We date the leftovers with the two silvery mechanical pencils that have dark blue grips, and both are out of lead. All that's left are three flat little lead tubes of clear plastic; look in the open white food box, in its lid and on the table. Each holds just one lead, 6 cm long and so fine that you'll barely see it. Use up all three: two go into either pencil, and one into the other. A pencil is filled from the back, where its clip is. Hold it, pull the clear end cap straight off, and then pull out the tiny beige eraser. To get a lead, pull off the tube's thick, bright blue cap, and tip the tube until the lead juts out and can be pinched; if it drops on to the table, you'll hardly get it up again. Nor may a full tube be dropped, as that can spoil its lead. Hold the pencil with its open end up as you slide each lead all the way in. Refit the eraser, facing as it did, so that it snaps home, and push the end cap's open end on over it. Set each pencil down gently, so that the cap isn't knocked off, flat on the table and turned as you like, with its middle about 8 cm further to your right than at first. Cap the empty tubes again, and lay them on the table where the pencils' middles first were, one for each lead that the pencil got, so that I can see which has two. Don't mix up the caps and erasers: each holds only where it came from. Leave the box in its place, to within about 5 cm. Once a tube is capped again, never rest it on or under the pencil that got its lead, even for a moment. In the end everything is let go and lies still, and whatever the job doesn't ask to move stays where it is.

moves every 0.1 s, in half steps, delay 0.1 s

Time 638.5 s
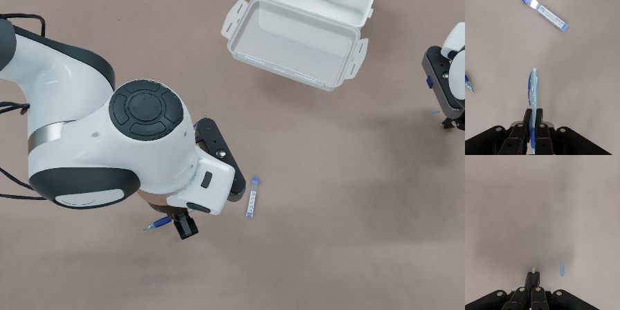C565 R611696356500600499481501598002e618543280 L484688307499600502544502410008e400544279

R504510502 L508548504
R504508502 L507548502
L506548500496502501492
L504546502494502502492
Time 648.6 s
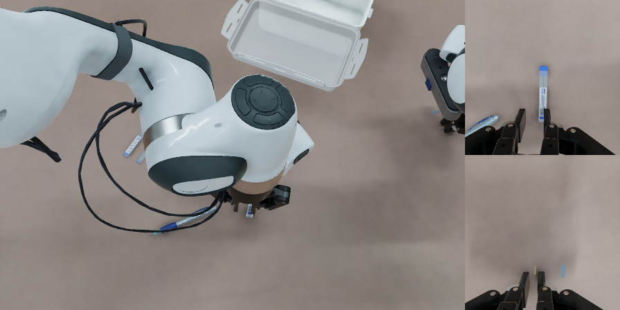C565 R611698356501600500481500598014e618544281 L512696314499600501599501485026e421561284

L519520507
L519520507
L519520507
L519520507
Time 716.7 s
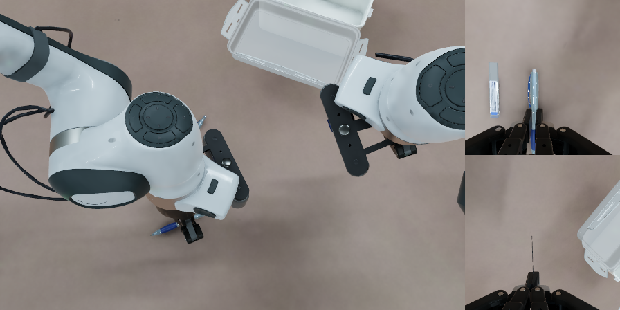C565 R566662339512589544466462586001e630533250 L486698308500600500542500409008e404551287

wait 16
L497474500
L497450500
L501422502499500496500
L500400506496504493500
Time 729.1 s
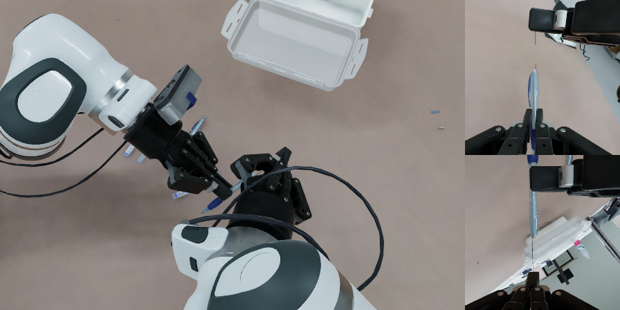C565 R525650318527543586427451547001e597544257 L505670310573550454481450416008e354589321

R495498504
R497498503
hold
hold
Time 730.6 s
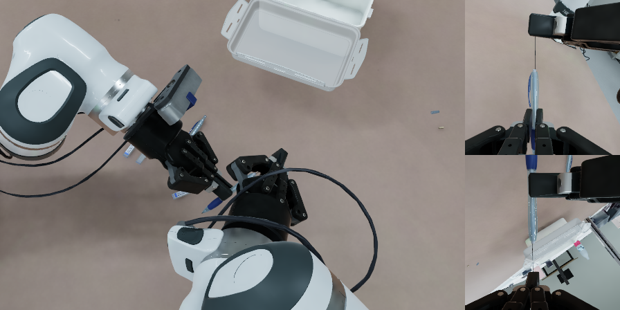C565 R523651318527542587427451547001e596545257 L505670310573550454481450416008e354589321

R493506501
R492508499
R490510498
R487514497
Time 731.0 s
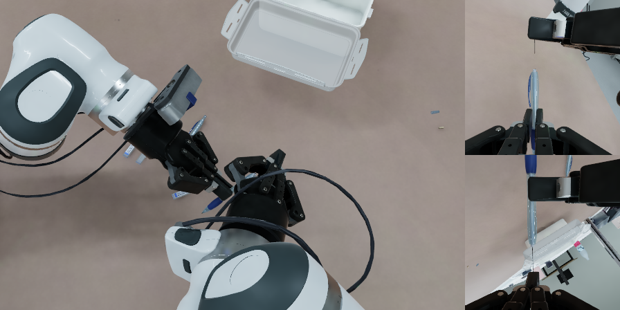C565 R522652318527542587426451547001e595546258 L505670310573550454481450416008e354589321

R486514496
R483516496
R483516496
R483516496
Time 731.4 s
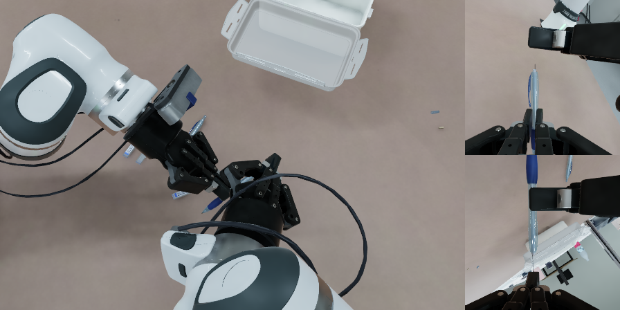C565 R521654317527542587426451547001e593547258 L505670310573550454481450416008e354589321

R485516497
R485516497
R489510499
R492506499
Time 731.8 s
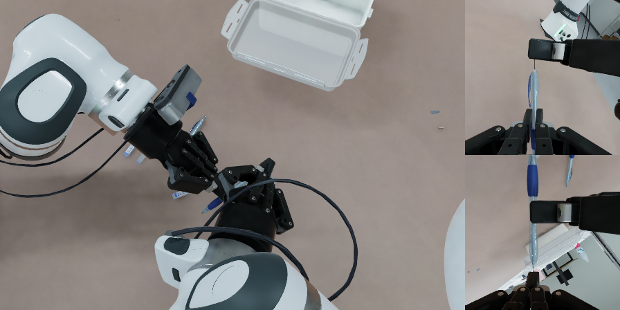C565 R519656316527542587426451547001e591549259 L505670310573550454481450416008e354589321

R494502500
hold
hold
hold
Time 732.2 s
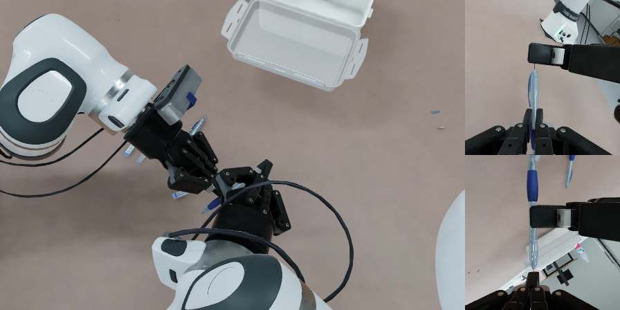C565 R518656316527542587426451547001e590549259 L505670310573550454481450416008e354589321

hold
R498500501500498500514
R498500501500498500512
R500500500500498500512
hold
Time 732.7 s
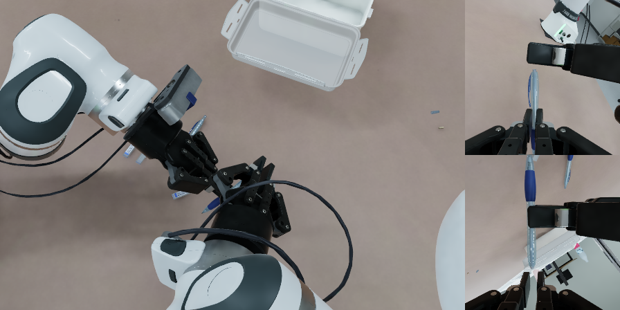C565 R518656316526542587426450546013e590549259 L505670310573550454481450416008e354589321

hold
hold
hold
hold
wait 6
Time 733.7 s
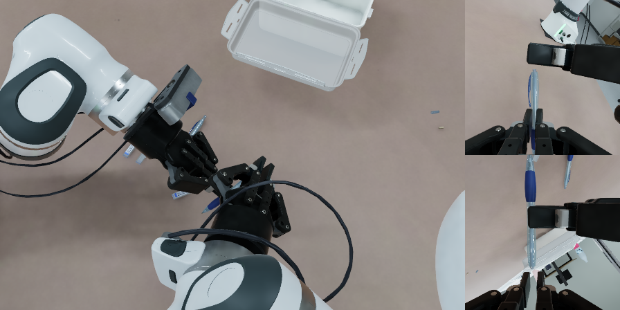C565 R518656316526542587426451546013e590549259 L505670310573550454481450416008e354589321

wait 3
R518480506
R533462511
R562458524492504506505
R584456534485508513505
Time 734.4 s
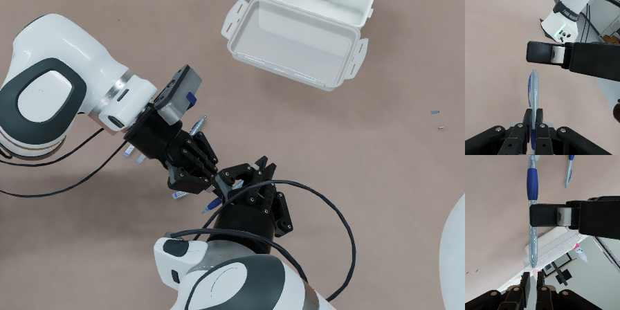C565 R519656317526542587426450546013e592548259 L505670310573550454481450416008e354589321

R584462531483508514505
R597478531476512518500
R598494527470514520500
R586502519473514518500
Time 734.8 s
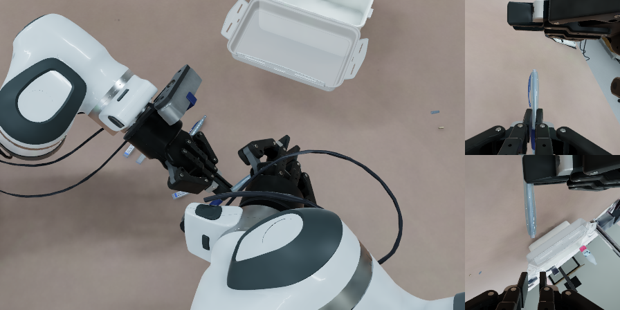C565 R528653323524550583432448552018e602542257 L505670310573550454481450416008e354589321

R590506523471514519500 L500498497494496502500
R590510523468516521500 L500494494488492505500
R578508518471514519500 L500494494488492505500
R583504524471514522500 L502490490485490507500
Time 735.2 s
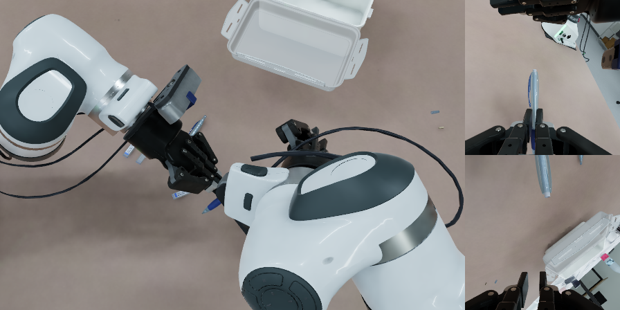C565 R539656328523564574441449563018e612537255 L505670310573550454483448416008e354589321

R586504524470516523500 L503488487481488508500
R574502519473514520500 L503486487481488508500
R579502522473514520500 L503486487481486508500
R582506523471514522500 L501484486481486508500
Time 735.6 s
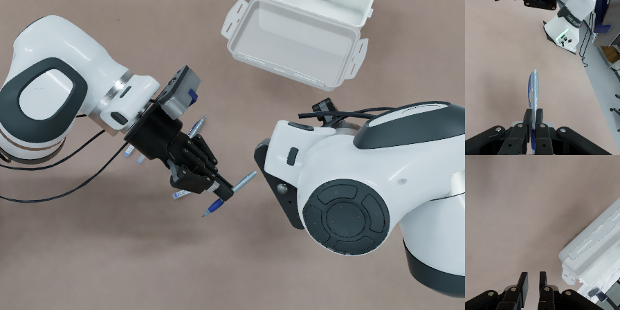C565 R550659333520575563450453573018e620535253 L506669310574548453488441420008e354589321

R578508521473514520500 L500486484482486510500
R583508527473514520500 L500486484482486510500
R586510527473514518500 L500486484482486510500
R586512527471514519500 L500486487482486510500
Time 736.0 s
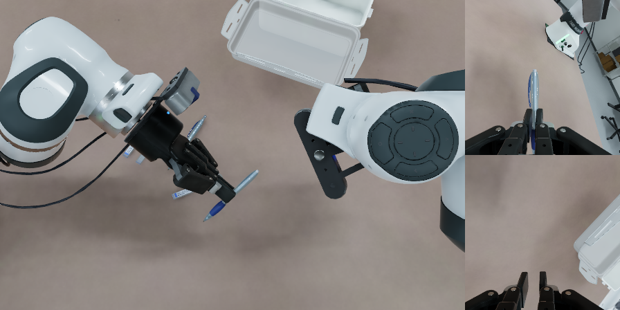C565 R561663338516585550459459582018e625534252 L506668308575547452494433426008e354589321

R587514529473514518500 L500486487482484510500
R587514529473514518500 L498486488482484510500
R587514529474514516500 L497486487485484510500
R562506521482510513500 L495488488488488507500
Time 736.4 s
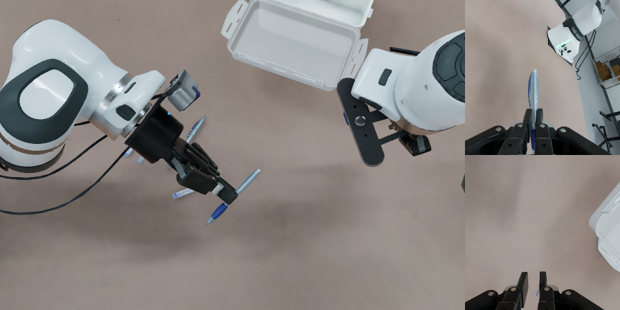C565 R574667343512592536468469590018e629534253 L507667307576545453501427432008e354588321

R562508521483510511500 L495488488488488507500
R562514521481510511500 L494488490486488509500
R573520525476512512500 L494486490485486510500
R556516523482508510500 L492488491489488509500
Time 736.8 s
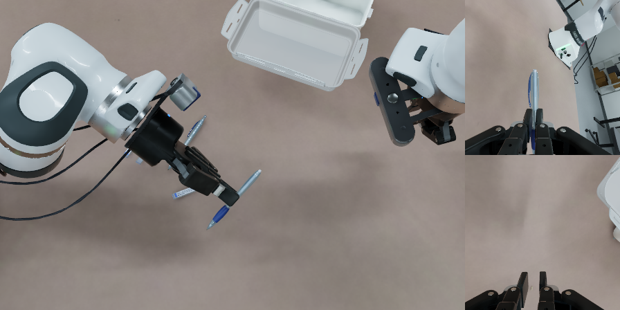C565 R585670346509596527474476594018e631534255 L507666306577544453506422437008e354588321

R560522528482508510500 L492488491489488509500
R561528529479510510500 L491488489488488510500
R571536535475510511500 L491488489485486510500
R555528532481508508500 L489490491489490509500
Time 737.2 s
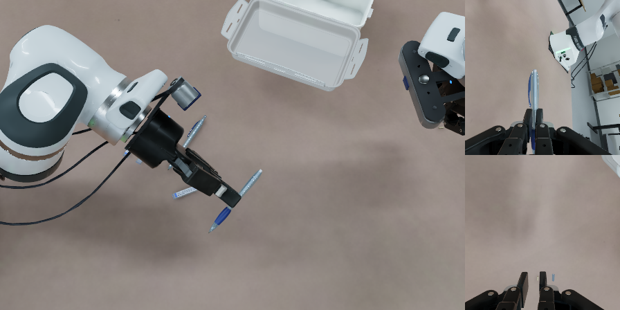C565 R595673349506598517479484596018e632534257 L508665305578543453510419443008e354588321

R556532539481508505500 L489490491488488510500
R556534542478510505500 L489488491486488512500
R562538542475510508500 L489486491485486510500
R552550540480508507500 L491486489483486511500
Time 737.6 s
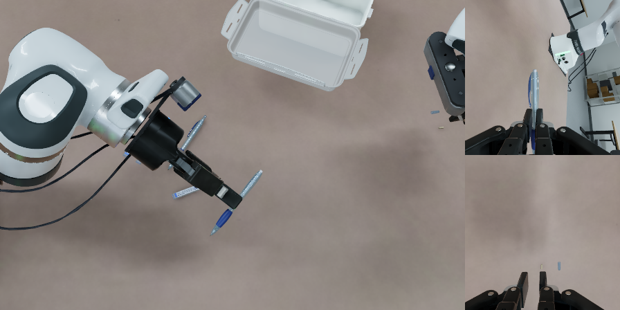C565 R605677352503600509483492598018e631535262 L508664305578541453515415450008e354588321

R535558536484506506500 L488486489483484511500
R518560527487504503500 L488488489485486513500
R502544521491504502500 L488490492491488511500
R495538522 L486490493491490511500
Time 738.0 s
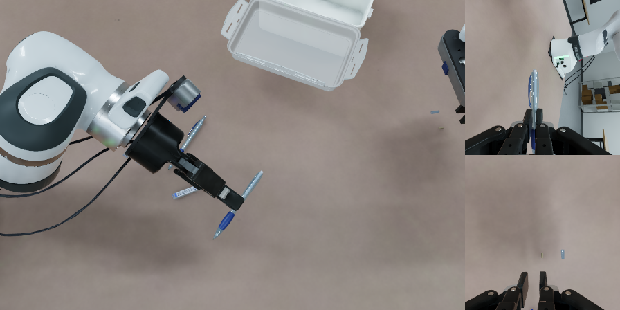C565 R612684354501600501486499599018e628537270 L509663303579540454521412458008e355588321

R491532521 L486490493492490509500
R489528517 L485490494492490509500
R487526516 L485492494492490509500
R487526516 L485492494494492508500
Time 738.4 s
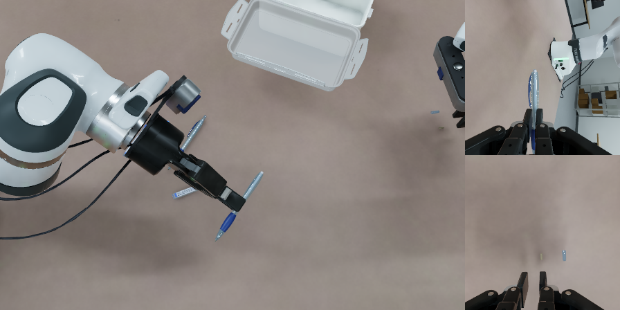C565 R613689355502600500487500599018e625539274 L509662303580540455524410463008e355587321

R489524517 L485492494494492508500
R490520519 L483492496496492508500
R490514519 L485490494491488511500
R490508519 L487486490485486513500
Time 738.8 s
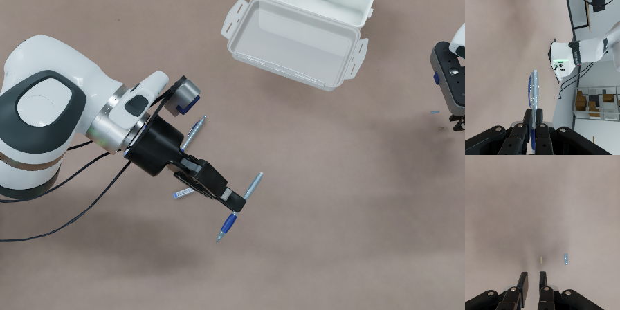C565 R612692354502600500487500599018e624540276 L510662302580539455526409467008e355587321

R489506517 L485488492486488512500
R489504517 L484490493492492509500
R492504515 L482494497498494507500
R495504509 L483496499500494506500
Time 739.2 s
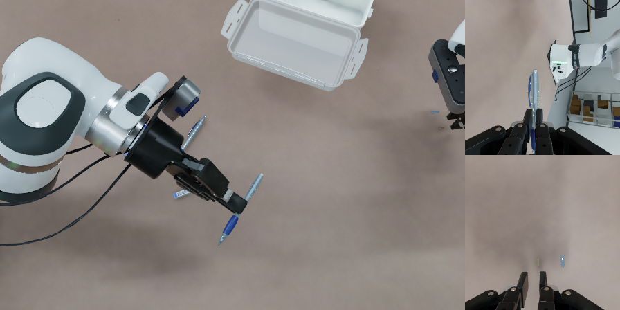C565 R612692356501600501487499599018e623541277 L510661301581538456530408474008e355587321

R498504501 L483496499501496507500
L483494499500496506500
R500500494 L485496497501498504500
R499496496 L486498499
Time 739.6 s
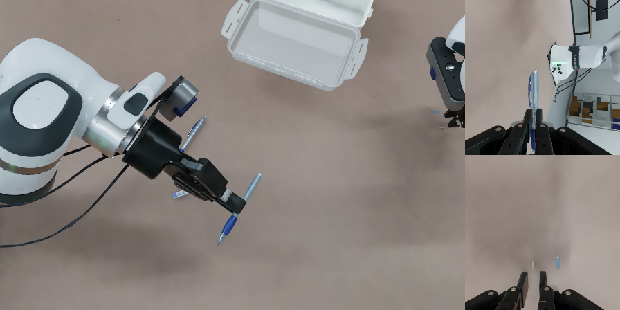C565 R611693357500600500487500599018e623542279 L509660301581539456531408476008e354587321

R500496497 L492502499
R500496497
R500496497
R500496497 L504500502
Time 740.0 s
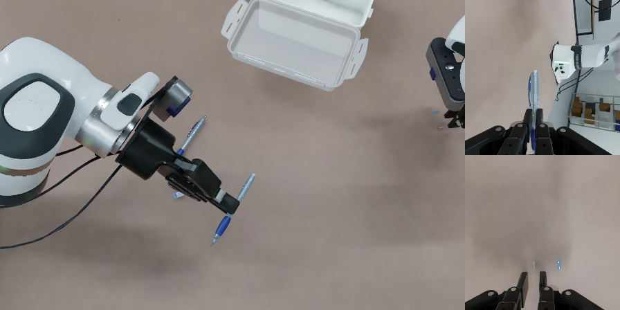C565 R611693357500600500487500599018e623542279 L507660301581540457532409475008e353585320

R500496497 L506500500
R500496497 L506500500
R500496497 L506500500
R500496497 L506500500
R500496497 L506500500
R500496497 L506500500
R500496497 L506500500
R500496497 L504500502
R500496497 L505500503
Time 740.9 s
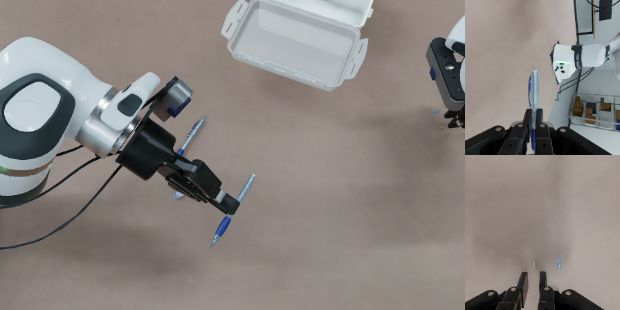C565 R611693357500600500487500599018e623542279 L507660301581541457533409475008e353584319

R500496497 L504500505
L503500503
hold
hold
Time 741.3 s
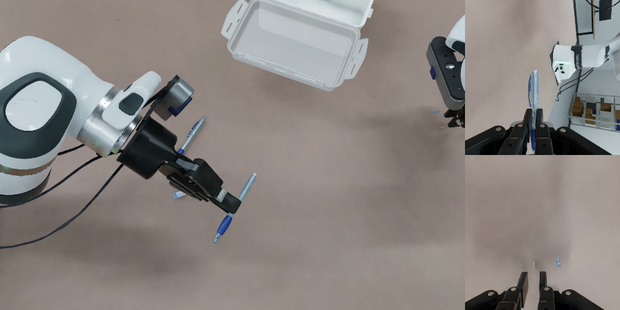C565 R611693357500600500487500599018e623541279 L508660301581541457532409474008e353584320

hold
hold
hold
hold
hold
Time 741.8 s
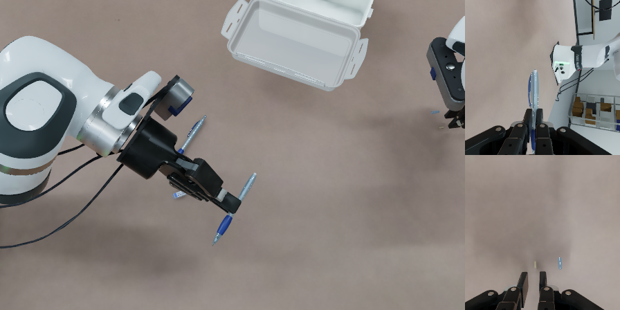C565 R611693356500600499487501599018e623541278 L508660301581541457533409474008e353584320

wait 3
R501510502500496500500
R500518503500494500500
R501520504500492500500
R498524504
